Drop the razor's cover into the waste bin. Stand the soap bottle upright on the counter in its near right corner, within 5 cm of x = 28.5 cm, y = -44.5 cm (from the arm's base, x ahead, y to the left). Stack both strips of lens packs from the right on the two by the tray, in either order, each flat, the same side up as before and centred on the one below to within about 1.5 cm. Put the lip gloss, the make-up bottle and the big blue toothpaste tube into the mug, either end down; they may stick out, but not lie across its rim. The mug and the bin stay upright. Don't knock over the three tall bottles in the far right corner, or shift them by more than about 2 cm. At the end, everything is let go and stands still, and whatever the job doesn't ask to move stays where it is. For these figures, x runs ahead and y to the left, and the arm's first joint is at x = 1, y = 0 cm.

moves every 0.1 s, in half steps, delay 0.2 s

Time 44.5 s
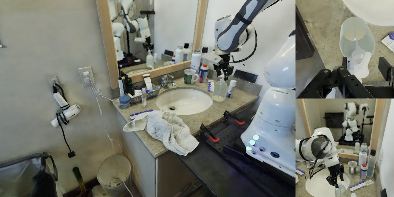C532 R616597459525596508469500595056e615458365

R507516496
R506512497
R506510497
R506510497
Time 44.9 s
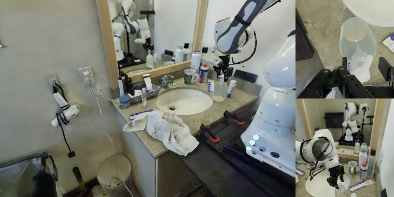C532 R616598459525596508469500595056e615458367

R506510497
R506510497
R504510496
R502508496
R500506497
hold
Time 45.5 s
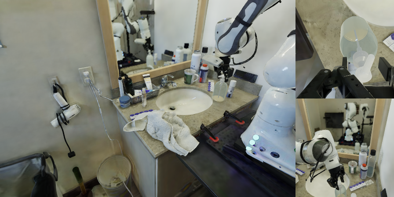C532 R617599459525596509468500595056e614458367

hold
hold
hold
R499498501499500499460
R499498501499500499460
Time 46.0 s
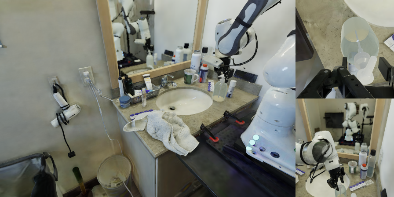C532 R617600459525596509468500595056e614458368

R500498500499502499460
R500498500499502499460
R503498500499502499468
R503498500499500499478
